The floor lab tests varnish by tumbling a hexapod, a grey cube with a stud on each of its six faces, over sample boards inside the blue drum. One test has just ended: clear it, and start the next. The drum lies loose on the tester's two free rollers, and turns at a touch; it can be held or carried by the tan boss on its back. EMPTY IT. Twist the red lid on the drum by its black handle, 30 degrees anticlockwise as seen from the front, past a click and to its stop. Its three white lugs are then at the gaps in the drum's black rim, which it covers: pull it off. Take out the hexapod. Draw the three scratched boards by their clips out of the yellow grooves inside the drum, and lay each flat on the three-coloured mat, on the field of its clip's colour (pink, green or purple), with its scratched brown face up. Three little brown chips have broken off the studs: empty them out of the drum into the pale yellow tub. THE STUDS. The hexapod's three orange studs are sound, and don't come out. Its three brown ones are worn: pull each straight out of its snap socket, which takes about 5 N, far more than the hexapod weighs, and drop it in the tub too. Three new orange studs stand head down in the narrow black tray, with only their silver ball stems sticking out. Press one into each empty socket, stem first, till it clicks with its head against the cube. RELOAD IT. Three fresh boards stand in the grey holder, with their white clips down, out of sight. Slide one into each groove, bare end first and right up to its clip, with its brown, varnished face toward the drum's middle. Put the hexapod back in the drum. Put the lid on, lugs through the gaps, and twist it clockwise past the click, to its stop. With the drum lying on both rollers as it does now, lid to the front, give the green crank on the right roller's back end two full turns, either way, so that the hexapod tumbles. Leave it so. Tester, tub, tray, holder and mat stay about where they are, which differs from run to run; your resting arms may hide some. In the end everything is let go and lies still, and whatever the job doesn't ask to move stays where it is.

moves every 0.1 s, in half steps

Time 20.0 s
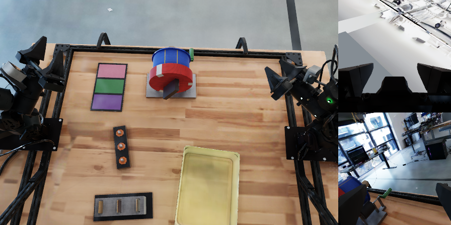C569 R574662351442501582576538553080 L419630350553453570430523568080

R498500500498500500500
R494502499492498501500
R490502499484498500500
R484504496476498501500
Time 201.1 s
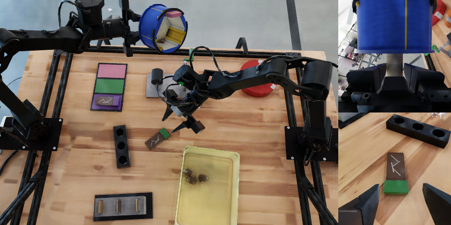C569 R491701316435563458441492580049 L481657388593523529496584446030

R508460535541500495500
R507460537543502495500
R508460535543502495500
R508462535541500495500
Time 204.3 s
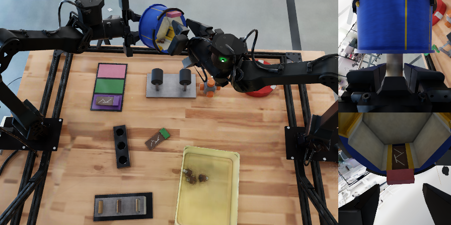C569 R502633372447495585424457451049 L481657388593523529496584446030

R506474517525500495500
R501494506508500497500
R498504500
hold
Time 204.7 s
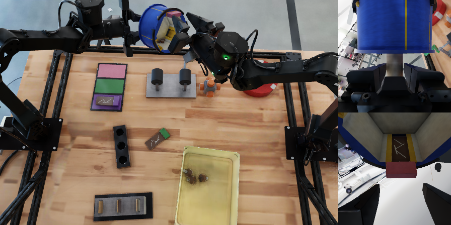C569 R502631374447490584424463447049 L481657388593523529496584446030

hold
hold
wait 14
R491506509
R478510517502500502500
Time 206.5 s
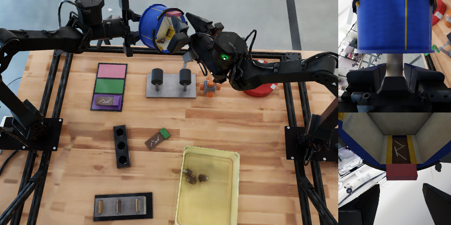C569 R501632375447490584424463447049 L481657388593523529496584446030

R473512525
R473512525
R484506512
R496500503
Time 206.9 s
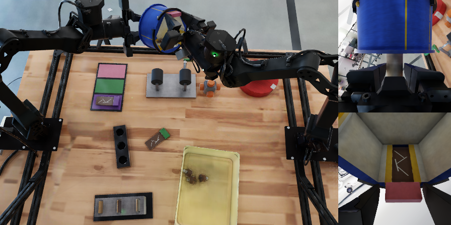C569 R497634379447489584424463448049 L481657388593523529496584446030

R500498500502500500460
R500498500502500500460
R500500500500500500463
R500500500500500500463
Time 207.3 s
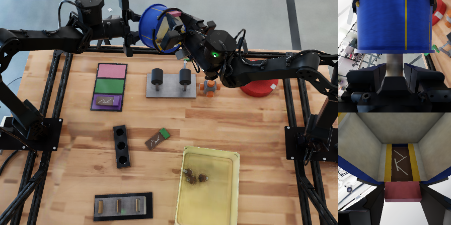C569 R497634379447489584424462447037 L481657388593523529496584446030

R500500500500500500463
R519490480
R539478461
R533480466
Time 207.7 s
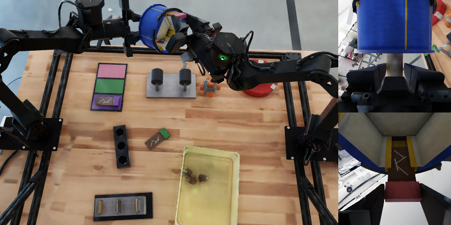C569 R502632374447489584424462447037 L481657388593523529496584446030

R535482466
R542476459
R533482466
R522490471491500505490
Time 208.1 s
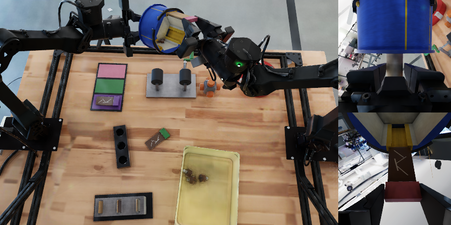C569 R508628367447489584424462447037 L481657388593523528496584446030

R520494466485500508490
R506506469474502513490
R491516477466504516490
R482520480461504519490
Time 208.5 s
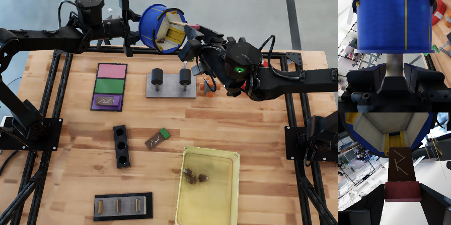C569 R508629362450500587427447458037 L481657388593523528496584446030

R481520477463504520490
R481522477463504520490
R482520480463504520490
R483520478463504520490
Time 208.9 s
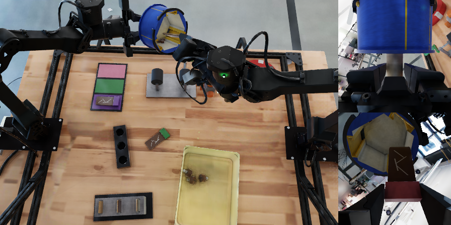C569 R505634357452515587434429476037 L481657388593523528496584446030

R481520477464504518490
R481522477462504517490
R481520477463504520490
R481522477463504520490
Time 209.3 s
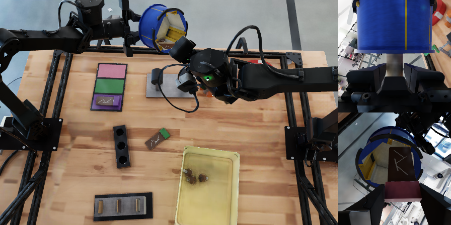C569 R502638353453531583443418499037 L481657388593523529496584446030

R481522477463504520490
R479522477464502518490
R479524477464502518490
R477528477463504520490
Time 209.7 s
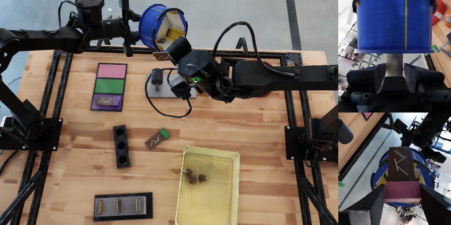C569 R498643348451545575454414522037 L481657388593523529496584446030

R475532477463504520490
R471536478463504520490
R471538478463502520490
R469542478463502520490
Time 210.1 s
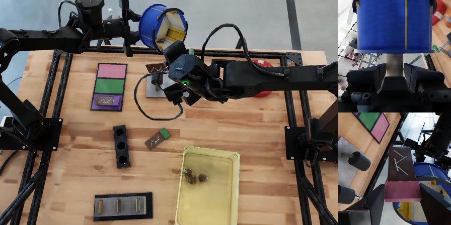C569 R493651344447556564467417545037 L481657388593523529496584446030

R469546478464502518490
R464552479462504517490
R462550479463504520490
R462556481463504520490
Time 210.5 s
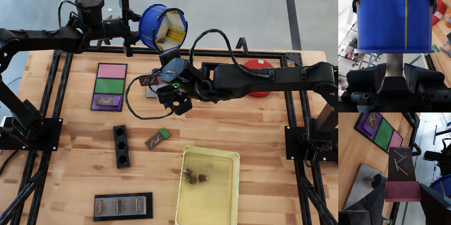C569 R486662340442564551479428566037 L481657388593523529496584446030

R462560481463502520490
R460562481464502518490
R460564481464502518490
R475538489478502511490
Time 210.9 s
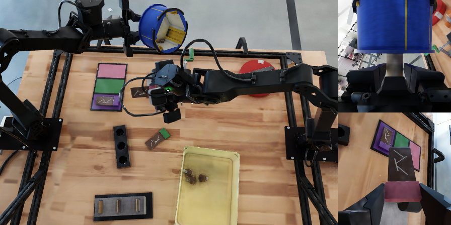C569 R480675336436567537489445583037 L481657388593523529496584446030

R475538489478502511490
R468548486472502515490
R475538489476502511490
R475540487476502511490
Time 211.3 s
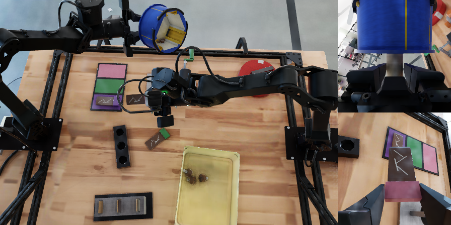C569 R475683334431567528496458590037 L481657388593523529496584446030

R468546486472502517490
R475538489478502511490
R475540489476502511490
R468546486472502515490
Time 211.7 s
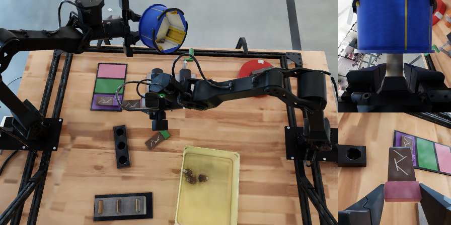C569 R470692331426565519501473596037 L481657388593523529496584446030

R475536487478502511490
R477538489478502511490
R469548488474502515490
R470560486472502515490
